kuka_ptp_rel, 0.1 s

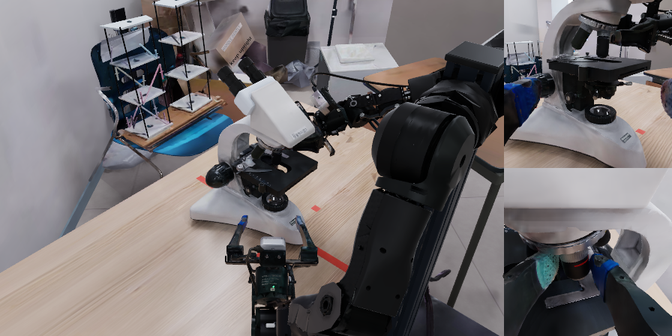R joints 40 46 -66 77 27 25 26, 350 -27 230, 42 90 -15, 89 -37 27, 28. L joints 4 -40 36 56 -8 -26 -84, 235 144 187, 61 -71 36, -76 -65 1, 93. Camera -135 617 768, 53 -59 -61, -75 -66 0

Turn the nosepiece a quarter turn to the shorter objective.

R: PTP_REL {A1 -2.73, A2 0.33, A3 0.67, A4 3.51, A5 1.54, A6 -5.63, A7 -2.62}
R: GRIP(27.4)
L: GRIP(94.4)
